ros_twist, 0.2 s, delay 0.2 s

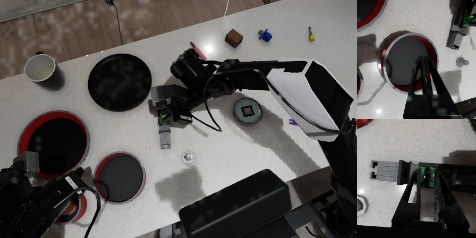R 412 -11 62, 12 63 -77, 95 -29 -10, 14. L 334 226 162, 52 -41 -75, -4 -89 46, 0. Camera 186 51 718, 29 -13 -95, -41 -91 0

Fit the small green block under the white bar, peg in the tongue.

right_twist: {linear: {x: -0.003, y: 0.007, z: -0.003}, angular: {x: -0.27, y: 0.08, z: -0.07}}
right_gripper: {position: 0.000}
left_twist: {linear: {x: 0.000, y: 0.000, z: 0.000}, angular: {x: 0.00, y: 0.00, z: 0.00}}
left_gripper: {position: 0.000}
